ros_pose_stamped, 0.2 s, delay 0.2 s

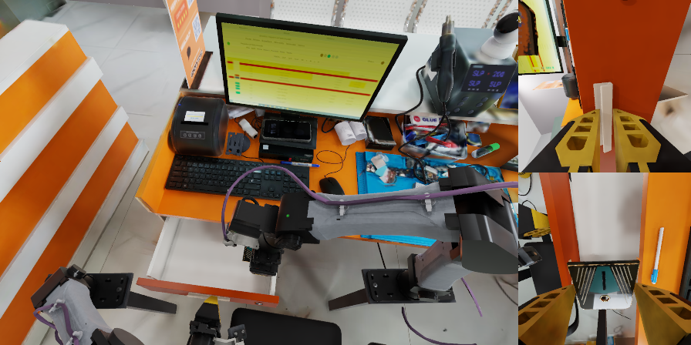R 83 -34 70, 5 22 -97, 99 -16 1, 74. L -24 90 -45, 94 -17 -28, -28 3 -96, 12. Camera -84 -22 707, 52 -1 -86, -2 -100 1
right_pose: {position: {x: 0.0828, y: -0.0341, z: 0.0697}, orientation: {x: -0.756, y: -0.645, z: -0.092, w: 0.069}}
right_gripper: {position: 0.0743}
left_pose: {position: {x: -0.0240, y: 0.0904, z: -0.0452}, orientation: {x: -0.517, y: 0.610, z: -0.465, w: 0.380}}
left_gripper: {position: 0.0118}

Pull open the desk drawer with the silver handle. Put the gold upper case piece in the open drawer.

right_pose: {position: {x: 0.0806, y: -0.0173, z: 0.0741}, orientation: {x: -0.748, y: -0.647, z: -0.117, w: 0.088}}
right_gripper: {position: 0.0624}
left_gripper: {position: 0.0000}
